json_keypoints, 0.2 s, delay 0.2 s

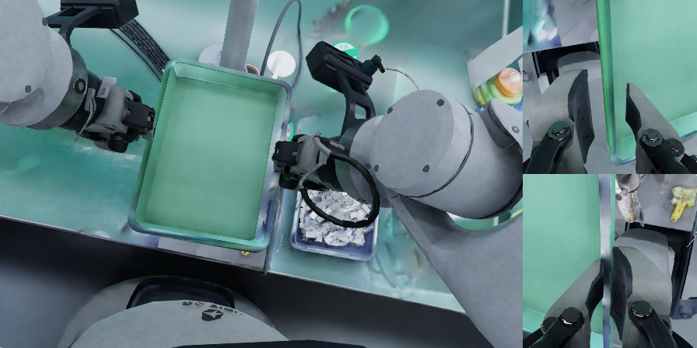R 318 -41 331, 18 39 -90, 2 -92 -39, 4. L 312 127 353, 18 -37 -91, 1 -93 38, 21. Camera 143 33 859, 28 -10 -95, 19 -97 15
{"right": {"points": [297.1, -87.8, 439.0, 317.9, -30.3, 335.1, 318.5, -51.9, 325.9]}, "left": {"points": [290.3, 171.6, 462.6, 312.1, 108.2, 361.1, 311.8, 145.9, 345.6]}}

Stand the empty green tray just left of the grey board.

{"right": {"points": [297.1, -87.8, 439.0, 318.0, -31.9, 334.4, 318.5, -50.3, 326.6]}, "left": {"points": [289.8, 166.9, 450.1, 312.1, 105.3, 347.7, 311.3, 142.1, 333.0]}}
